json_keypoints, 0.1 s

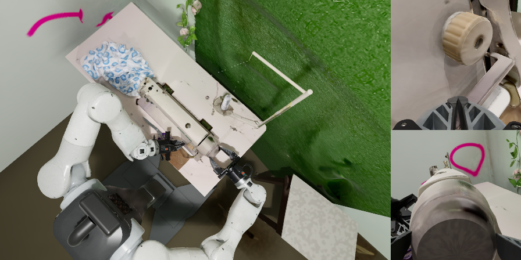R 450 -133 163, 6 100 -4, 97 -6 -24, 74. L 372 35 92, 66 -45 -60, -70 -66 -27, 0. Camera 326 -98 1133, 14 13 -98, 69 -72 1
{"right": {"points": [443.6, -252.8, 168.1, 404.8, -130.0, 174.5, 496.1, -136.1, 151.8]}, "left": {"points": [293.5, 89.4, 164.4, 365.5, 28.8, 89.2, 379.5, 42.1, 94.6]}}

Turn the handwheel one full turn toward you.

{"right": {"points": [441.9, -250.6, 166.2, 406.5, -128.4, 154.6, 492.7, -133.5, 169.6]}, "left": {"points": [293.5, 89.4, 164.4, 365.4, 28.6, 89.3, 379.4, 41.9, 94.7]}}
